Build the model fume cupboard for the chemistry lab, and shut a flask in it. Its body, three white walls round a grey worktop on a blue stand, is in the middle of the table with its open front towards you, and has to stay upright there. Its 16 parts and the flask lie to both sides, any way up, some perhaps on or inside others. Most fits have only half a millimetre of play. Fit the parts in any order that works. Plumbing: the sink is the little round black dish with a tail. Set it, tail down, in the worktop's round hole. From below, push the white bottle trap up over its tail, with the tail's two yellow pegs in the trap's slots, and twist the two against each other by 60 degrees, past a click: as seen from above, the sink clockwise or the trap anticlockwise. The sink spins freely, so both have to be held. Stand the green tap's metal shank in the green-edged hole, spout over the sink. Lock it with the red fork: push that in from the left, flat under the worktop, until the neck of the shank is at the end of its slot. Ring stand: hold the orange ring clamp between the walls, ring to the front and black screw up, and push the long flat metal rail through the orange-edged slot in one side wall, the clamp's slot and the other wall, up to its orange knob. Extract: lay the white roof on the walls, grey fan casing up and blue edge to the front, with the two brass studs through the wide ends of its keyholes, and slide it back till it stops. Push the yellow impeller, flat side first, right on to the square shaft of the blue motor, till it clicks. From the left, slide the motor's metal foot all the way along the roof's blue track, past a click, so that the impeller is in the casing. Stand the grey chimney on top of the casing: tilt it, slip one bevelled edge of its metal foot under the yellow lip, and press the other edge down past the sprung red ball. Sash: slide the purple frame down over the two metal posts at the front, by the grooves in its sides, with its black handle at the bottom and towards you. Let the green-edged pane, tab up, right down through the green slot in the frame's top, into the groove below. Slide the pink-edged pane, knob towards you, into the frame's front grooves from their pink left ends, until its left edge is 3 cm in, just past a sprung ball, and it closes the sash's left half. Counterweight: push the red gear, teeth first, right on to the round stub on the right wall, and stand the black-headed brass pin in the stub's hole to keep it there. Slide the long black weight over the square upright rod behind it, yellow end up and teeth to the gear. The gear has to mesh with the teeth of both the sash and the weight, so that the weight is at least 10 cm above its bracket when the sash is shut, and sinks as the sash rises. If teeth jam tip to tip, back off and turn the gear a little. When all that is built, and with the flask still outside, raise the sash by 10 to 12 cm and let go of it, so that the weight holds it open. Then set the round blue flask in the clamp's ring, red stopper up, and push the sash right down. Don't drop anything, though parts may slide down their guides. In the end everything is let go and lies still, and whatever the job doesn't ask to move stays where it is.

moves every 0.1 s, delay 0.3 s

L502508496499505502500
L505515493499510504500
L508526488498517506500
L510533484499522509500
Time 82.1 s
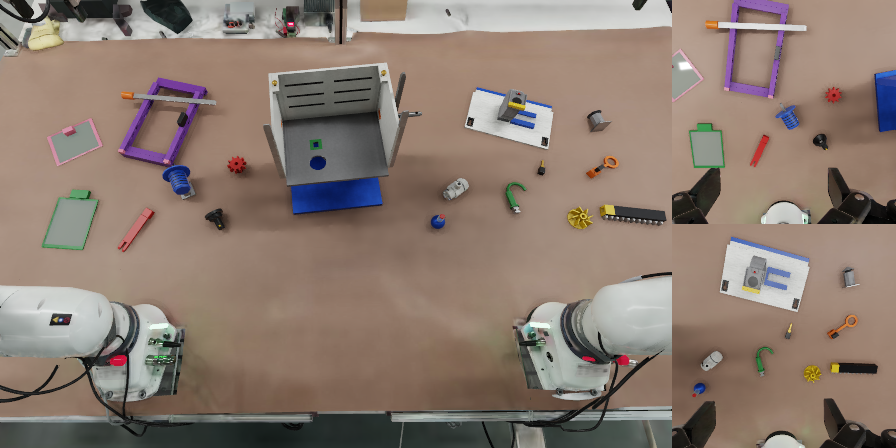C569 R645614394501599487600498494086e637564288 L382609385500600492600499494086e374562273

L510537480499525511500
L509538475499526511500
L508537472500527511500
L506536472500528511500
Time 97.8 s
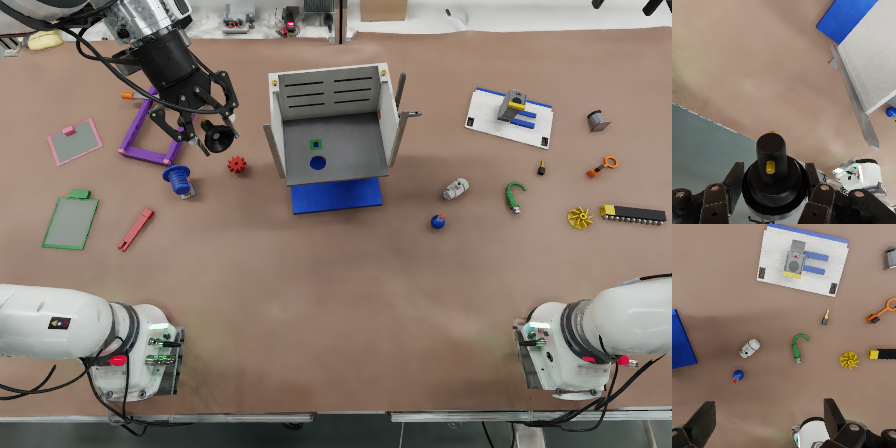C569 R622612391491598483599507490086e635564287 L451629338537580454575503566052e379562262

R450484483497504507500 L537478509486486490490
R450484483497504507500 L536478509486486490490
R450484483497504507495 L536479509485486491490
R450484483497504507495 L536480508485486490490
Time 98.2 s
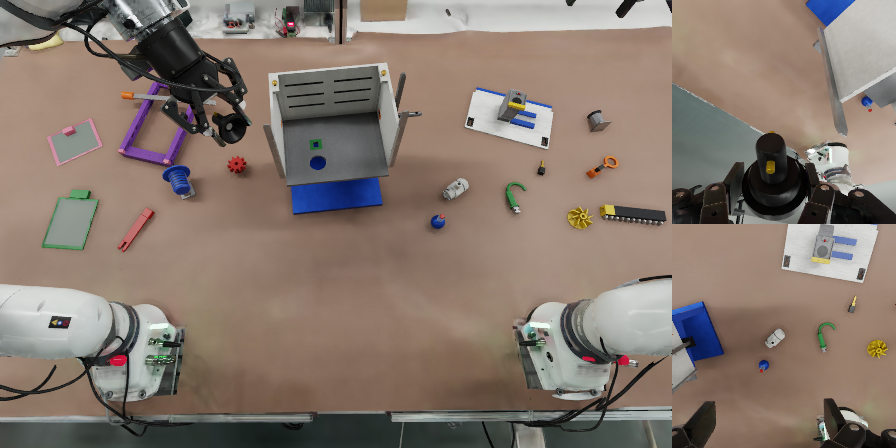C569 R606609387483597481598514485086e633564287 L459625342552572454563504577052e379562265

R451484483497505507495 L535481507485486490490
R451484483497505507500 L535481507484487489490
R451484484497505507500 L534481507484488489490
R450484485497505507500 L534481507483488489490
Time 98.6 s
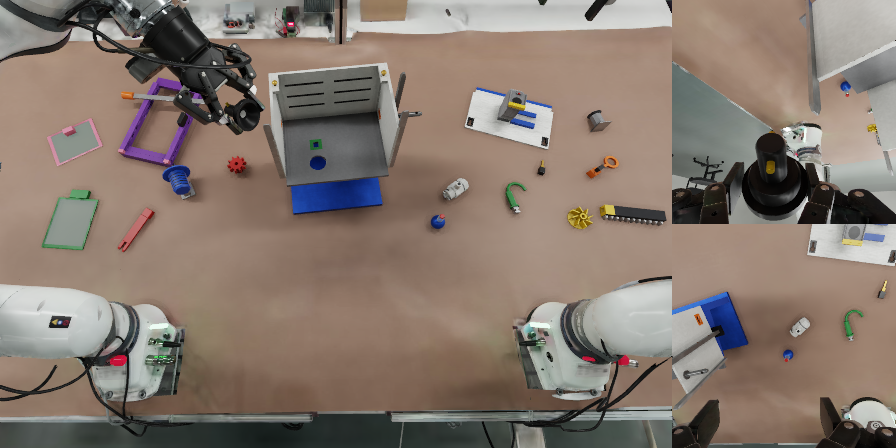C569 R591606383477595479596519481081e632564286 L467620345564564457551507586052e379562266

R450484486498505507500 L535481507483489488490
R449485487498505507500 L535481507482490488490
R449485488498504507500 L535481507482491487490
R449485488498504507500 L536481507482491487490
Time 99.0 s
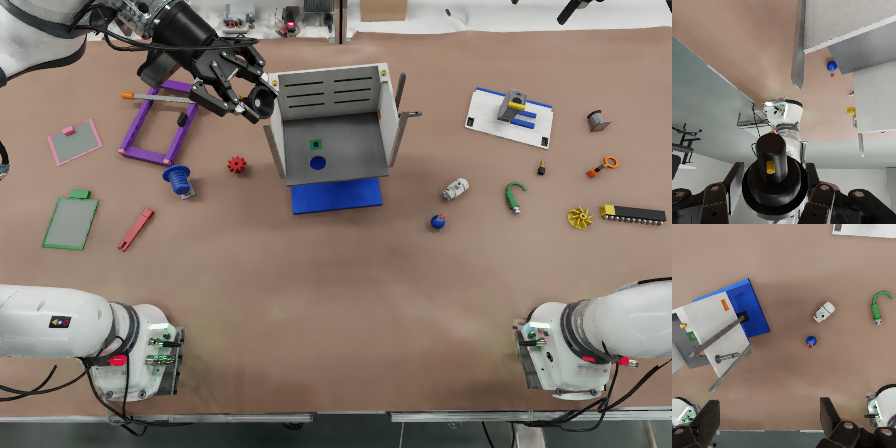C569 R577603379470593477594524477081e630564286 L473616348575553460540512591052e379562267

R449485489497505507500 L537481507482492487490
R449485490497505507500 L538481506482492487490
R448486490497505507500 L539481506482493487490
R448486491497504508500 L539481505482493487490
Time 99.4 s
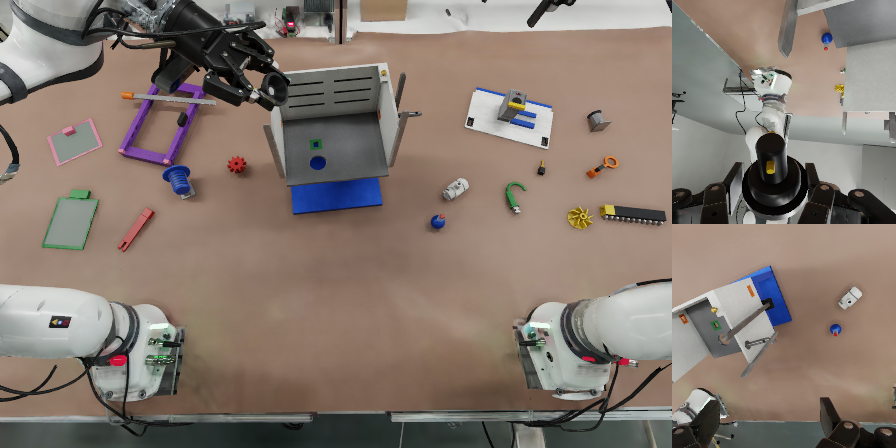C569 R562600375464590476592529473081e629564286 L480612352584540463531520593052e379562269

R447487492497504508500 L539481505482493487490
R447487492497504508495 L538481505483493487490
R447487493496505507495 L537481505483493487490
R446487492496505507495 L537481505483493487490
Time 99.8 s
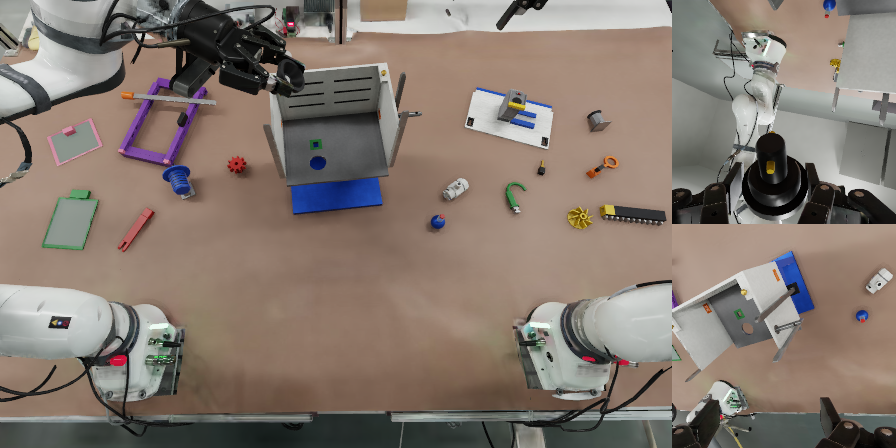C569 R548597372458587476589534469081e627564285 L487608355591526468525528593052e379562271

R446486492496504508500 L533483504484495489490
R446486492496504508500 L530485502486496490490
R447485492496504508500 L527486501487497491490
R461488496497503506500 L522488500490499493490
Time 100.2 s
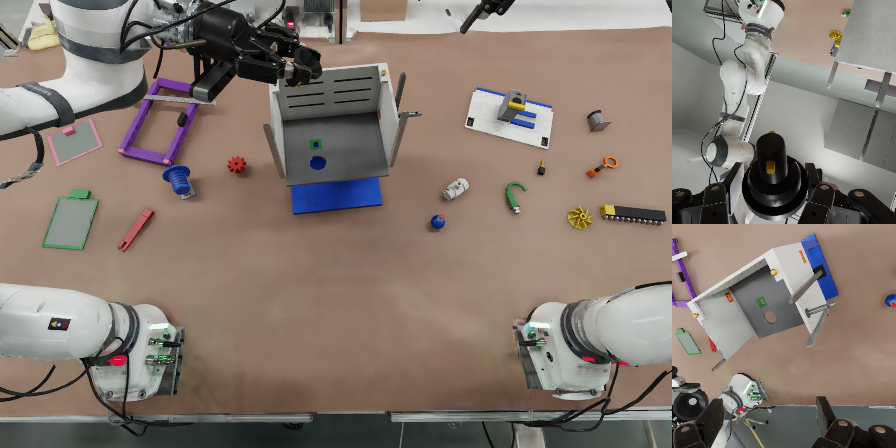C569 R534595369452584476585539465076e625565286 L494604358596513474519536591052e380562272

R464488496497503506500 L519490498492500494490
R466488497497503505500 L516491497493501495490
R467488497497503506500 L515492497493501495490
R468489496497502505500 L515492496493502496490
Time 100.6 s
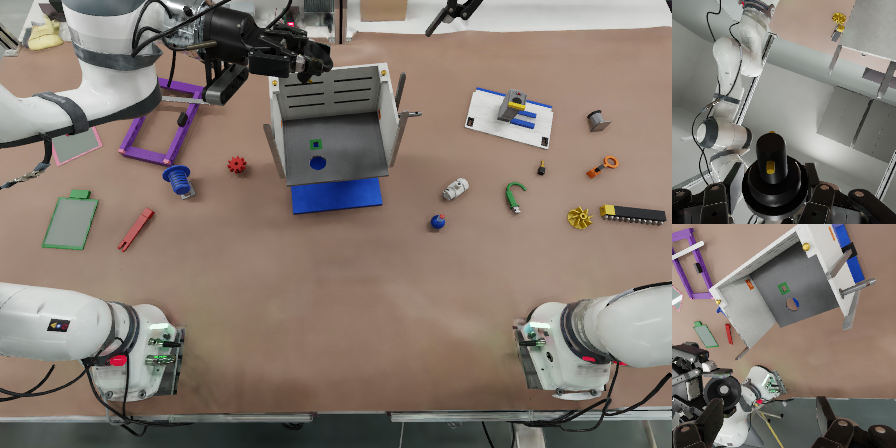C569 R522593366447581475582542462076e623565287 L497603360597508478517540590052e380562273

R472490497497502505500 L515492496494502496490
R476490498497502504500 L514494496495502497490
R479490499497502504500 L510494498497502497490
R481490499497501504500 L505495502
